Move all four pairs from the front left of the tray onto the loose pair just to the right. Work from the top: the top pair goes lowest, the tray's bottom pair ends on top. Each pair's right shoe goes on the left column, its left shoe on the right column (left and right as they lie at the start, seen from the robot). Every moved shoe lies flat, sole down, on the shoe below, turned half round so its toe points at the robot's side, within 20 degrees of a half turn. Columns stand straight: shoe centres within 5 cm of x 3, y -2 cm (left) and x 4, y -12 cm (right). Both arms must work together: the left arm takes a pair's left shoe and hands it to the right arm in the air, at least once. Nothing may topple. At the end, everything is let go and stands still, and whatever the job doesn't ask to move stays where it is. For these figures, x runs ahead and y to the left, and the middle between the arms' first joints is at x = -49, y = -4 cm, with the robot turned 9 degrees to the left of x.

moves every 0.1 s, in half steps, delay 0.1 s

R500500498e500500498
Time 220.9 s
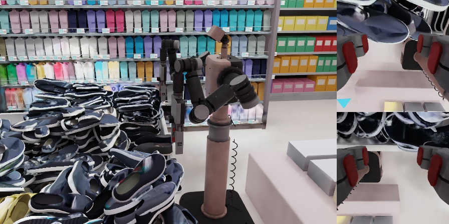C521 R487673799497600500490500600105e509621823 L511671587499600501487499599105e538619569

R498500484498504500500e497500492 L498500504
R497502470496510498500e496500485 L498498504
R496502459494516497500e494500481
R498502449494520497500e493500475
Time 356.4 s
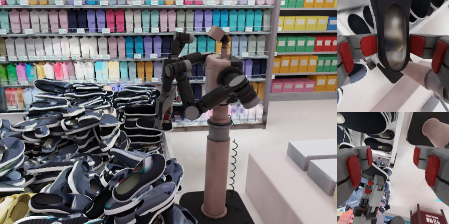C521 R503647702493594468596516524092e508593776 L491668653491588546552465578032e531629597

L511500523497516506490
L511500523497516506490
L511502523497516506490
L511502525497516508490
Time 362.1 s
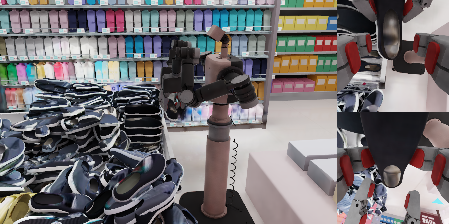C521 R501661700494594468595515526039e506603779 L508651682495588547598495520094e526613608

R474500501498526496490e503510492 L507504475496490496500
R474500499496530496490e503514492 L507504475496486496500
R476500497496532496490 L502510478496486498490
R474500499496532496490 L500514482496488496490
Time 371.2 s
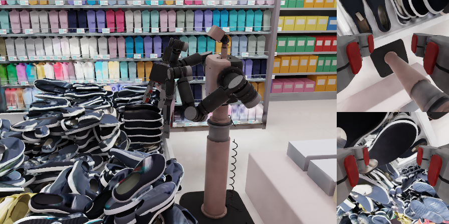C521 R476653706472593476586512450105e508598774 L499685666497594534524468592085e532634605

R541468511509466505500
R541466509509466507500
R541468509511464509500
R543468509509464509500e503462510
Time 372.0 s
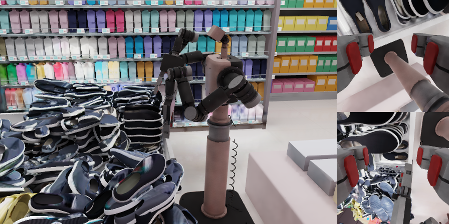C521 R494640711474593475596528505106e509586776 L499685666497594534524468592085e532634605

R522482504503482506500
R504494500e501486508
Re499490510
hold
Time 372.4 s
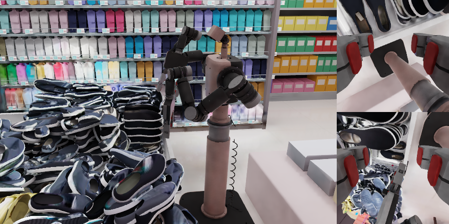C521 R497637712473593475594531513106e510584777 L499685666497594534524468592085e532634605

hold
hold
L496506500e500502500
L488520499498494500500e504510502
L480538496496486500500e510522503
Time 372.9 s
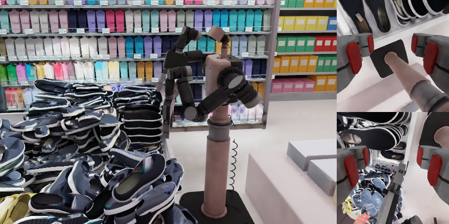C521 R497637712473593475594531513106e510583777 L498686666496594534523468592085e532635605

L475556491496482502500e518532504
L470570485494478501500e523542507
L468582480490476503500e529546509
L466590476487476507500e533550510
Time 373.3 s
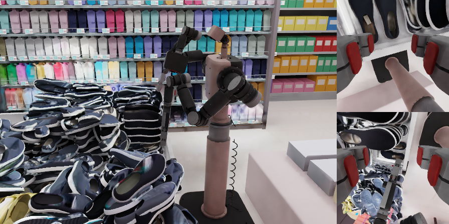C521 R497637712473593475594531513106e510583777 L492699663490595528510473596085e536642606

L469594472487478509500e541554511
L473592469487480511500e545554511
L479586470487482513500e549552512
L481576470486484515500e551548514
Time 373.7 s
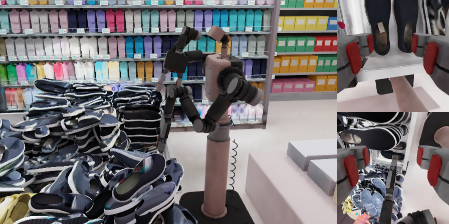C521 R497637712473593475594531513106e510583777 L484718657478596516495482598085e545653609

L489566477486488515500e551544514
L492554483486492515500e551538514
L495542489488496515500e549534512
L499532494492498515500e545530507
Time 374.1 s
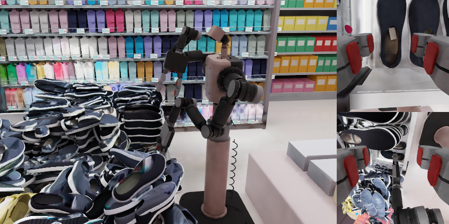C521 R497637712473593475594531513106e510583777 L480731652466594504489492599085e555662612

L502522498495500511500e538522506
L502514502495500508500e527514507
L502508502497500506500e515508506
L502504502e506504501
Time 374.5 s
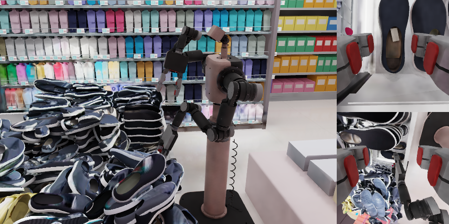C521 R497637712473593475594531513106e510583777 L480735652458591500489495599085e562666613

hold
hold
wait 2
L494508501
L490518501
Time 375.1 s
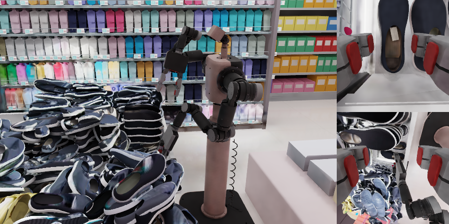C521 R497637712473593475594531513106e510583777 L480736653457590500489495599085e564667614

L488522499e514502522
L488522499e515502528
L490522501
L490522499
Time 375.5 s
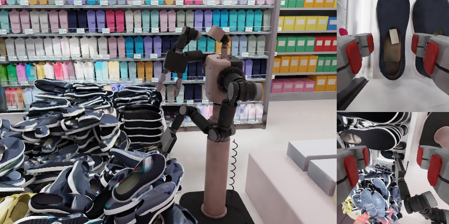C521 R497637712473593475594531513106e510583777 L477740652457590500489495599085e565667616

L490522499
L492522499e504498515
L494512497498498500460e506500517
L498502498500498500460
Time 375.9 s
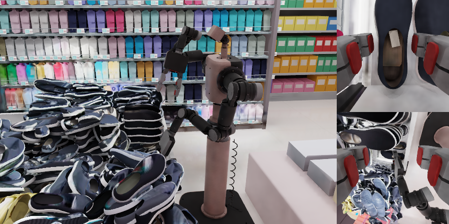C521 R497637712473593475594531513106e510583777 L475744652457590499489495599056e566667617

L498498500500500500460
L498498498500500500460
L498498498500500500473
L498500496500500500477
